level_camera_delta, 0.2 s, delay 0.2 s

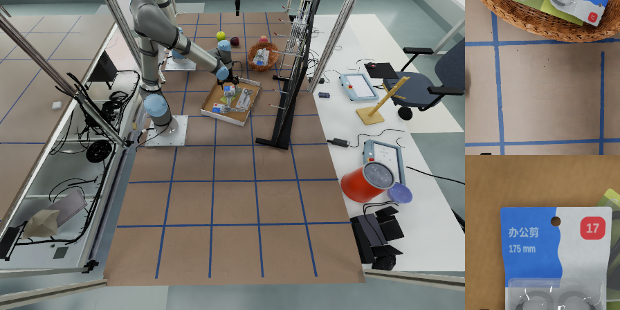R -37 953 1083, 8 100 -4, 100 -8 -3, 88. L 26 643 1484, 0 100 0, 1 0 -100, 87. Camera 997, -1 87 48, 100 1 0

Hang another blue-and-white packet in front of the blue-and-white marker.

R500507499501499500500 L500500500
